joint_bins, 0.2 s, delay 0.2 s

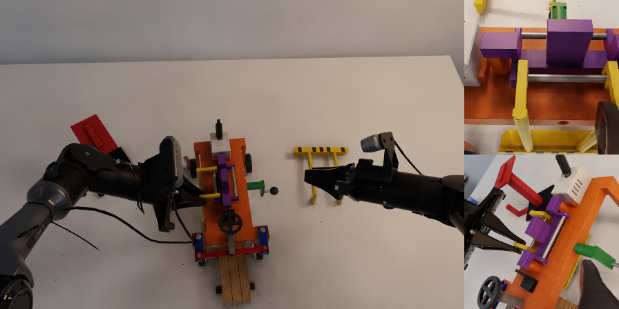R joints -3 93 -51 88 61 -77, 369 -128 184, 42 82 -38, 49 -56 -67, 22. L joints -11 104 -70 -60 60 110, 358 76 129, 8 -77 -64, -100 -9 -1, 8. Camera 15 26 813, 54 -2 -84, -3 -100 0

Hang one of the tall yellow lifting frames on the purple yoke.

128 128 128 128 128 128 57 128 128 128 128 128 128 0
